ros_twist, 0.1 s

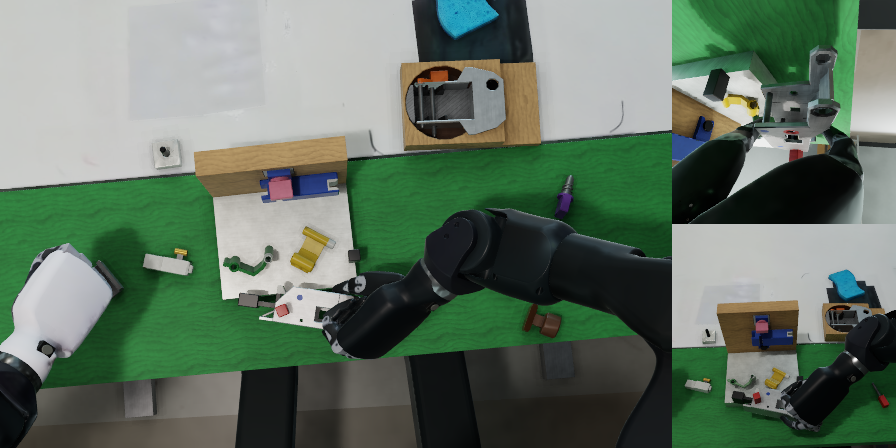R 352 19 68, 31 66 -69, -94 31 -13, 44, tips 6 91 174, 8 153 188, -6 94 121, -25 98 124, -43 98 120. L 386 318 147, 20 38 -90, 64 -75 -17, 0, tips 4 124 160, 5 151 164, 14 113 108, 34 116 106, 51 119 104. Camera 306 23 1218, 13 -1 -99, -5 -100 0

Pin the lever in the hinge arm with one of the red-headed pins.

right_twist: {linear: {x: 0.046, y: -0.115, z: 0.054}, angular: {x: 0.14, y: -0.05, z: -0.51}}
right_gripper: {position: 0.000}
right_thumb: {thumb_x: 0.000, thumb_y: 0.000, thumb_z: 0.000}
right_index: {index_x: 0.000, index_y: 0.000, index_z: 0.000}
right_middle: {middle_x: 0.000, middle_y: 0.000, middle_z: 0.000}
right_ring: {ring_x: 0.000, ring_y: 0.000, ring_z: 0.000}
right_little: {little_x: 0.000, little_y: 0.000, little_z: 0.000}
left_twist: {linear: {x: 0.000, y: 0.000, z: 0.000}, angular: {x: 0.00, y: 0.00, z: 0.00}}
left_gripper: {position: 0.000}
left_thumb: {thumb_x: 0.000, thumb_y: 0.000, thumb_z: 0.000}
left_index: {index_x: 0.000, index_y: 0.000, index_z: 0.000}
left_middle: {middle_x: 0.000, middle_y: 0.000, middle_z: 0.000}
left_ring: {ring_x: 0.000, ring_y: 0.000, ring_z: 0.000}
left_little: {little_x: 0.000, little_y: 0.000, little_z: 0.000}
